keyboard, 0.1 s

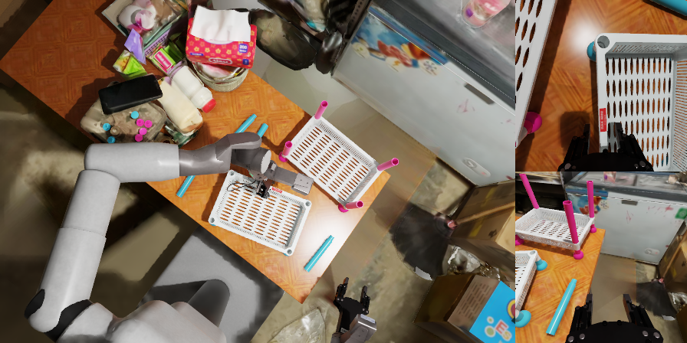R 266 1020 -179, 35 50 79, 91 0 -41, 47. L 35 1096 102, 19 95 -24, -37 -15 -92, 38. Camera 1150, 0 99 14, 100 0 0

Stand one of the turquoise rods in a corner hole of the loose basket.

L> z2
